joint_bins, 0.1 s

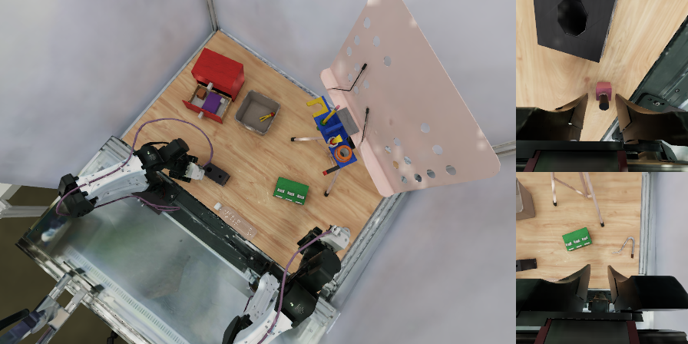R joints -4 53 76 -65 -4 -3, 221 -313 286, 74 1 -67, 1 -100 0, 34. L joints -19 51 29 -52 17 48, 133 233 43, 15 -37 -92, -94 -35 -2, 55. Camera 170 -107 1087, 13 8 -99, 60 -80 1

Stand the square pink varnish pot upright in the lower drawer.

128 128 128 128 128 128 95 127 129 126 131 128 126 157
